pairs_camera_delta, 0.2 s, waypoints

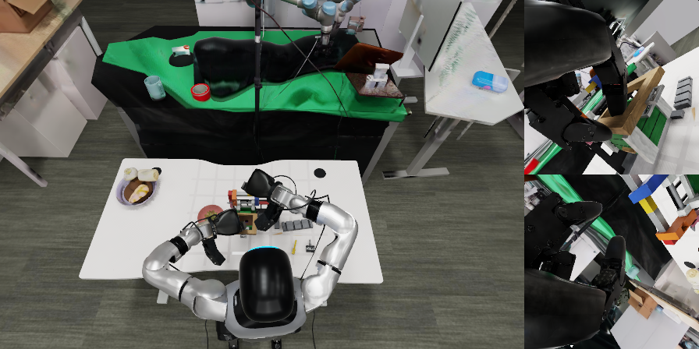R -14 52 974, 3 9 100, -97 -26 5, 32, tips -9 67 128, 0 108 126, -44 50 62. L -106 187 1045, 3 9 100, -100 -1 3, 14, tips -14 -77 124, -12 -100 123, -52 -47 58. Camera 1138, -1 -57 -82

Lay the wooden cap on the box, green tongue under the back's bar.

R: position x=+0 y=+0 z=+0 rotation rx=-0.1 ry=-0.1 rz=-0.3 grip=+7 thumb thumb_x=+0 thumb_y=+1 thumb_z=+0 index index_x=+0 index_y=-1 index_z=+0 | L: position x=+3 y=-2 z=+14 rotation rx=+1.1 ry=-1.0 rz=-0.9 grip=-14 index index_x=+0 index_y=+0 index_z=+0
